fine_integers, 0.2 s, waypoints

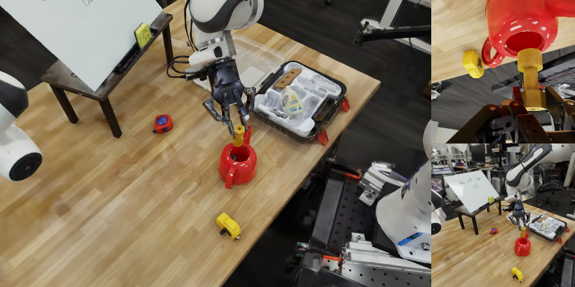R 440 -27 169, -52 48 -70, -69 -73 0, 28. Camera 283 457 807, 24 -53 -81, -91 -41 0
44047,-2735,16892,-24775,9848,10369,2808

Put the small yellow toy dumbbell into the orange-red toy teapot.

43820,-2557,16715,-24767,9843,10390,37
